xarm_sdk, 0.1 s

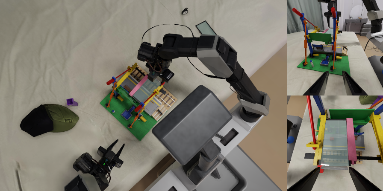R 366 -120 191, -4 16 -99, 99 14 -2, 58. L 260 200 133, 22 -82 -53, -96 -26 0, 29. Camera 207 104 1060, 15 -14 -98, -67 -74 0
right.set_servo_cartesian([366.2, -119.8, 191.3, -179.1, -9.5, 97.9])
right.set_gripper_position(522)
left.set_servo_cartesian([259.8, 200.1, 133.1, 179.5, -57.7, -74.2])
left.set_gripper_position(258)

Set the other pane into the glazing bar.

right.set_servo_cartesian([366.4, -120.4, 193.5, -179.2, -9.8, 97.9])
right.set_gripper_position(597)
left.set_servo_cartesian([259.8, 200.1, 133.0, 179.6, -57.7, -74.4])
left.set_gripper_position(257)
